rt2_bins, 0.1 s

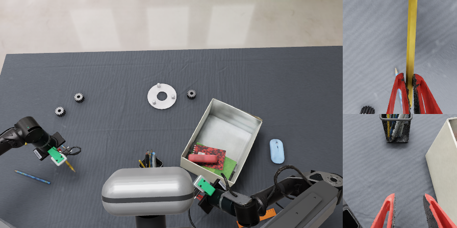R 207 -151 178, 43 48 -76, 75 -66 1, 30. L 397 387 128, -1 -2 -100, -65 76 -1, 6. Camera 27 -46 1208, 43 -2 -90, -5 -100 0

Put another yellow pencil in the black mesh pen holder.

0 128 128 128 128 128 128 169 132 113 135 130 110 113 255
